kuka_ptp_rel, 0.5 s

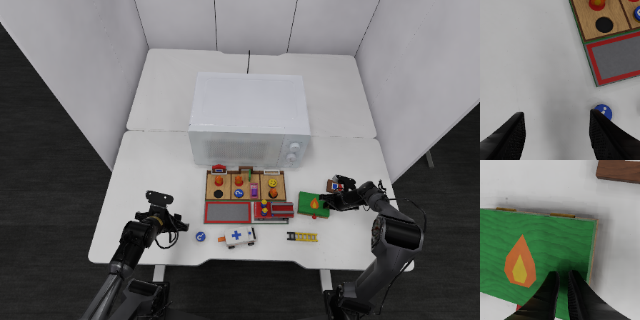R joints -15 105 -56 33 42 -32, 343 -310 47, 18 33 -93, -8 -93 -35, 9. L joints -14 54 -35 0 45 2, 226 259 192, 52 -11 -85, -21 -98 0, 50. Camera -93 47 1073, 52 -1 -85, 2 -100 2

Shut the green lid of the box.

R: PTP_REL {A1 3.02, A2 -6.87, A3 1.89, A4 -2.27, A5 -2.07, A6 2.25}
R: GRIP(9.0)
L: GRIP(49.7)
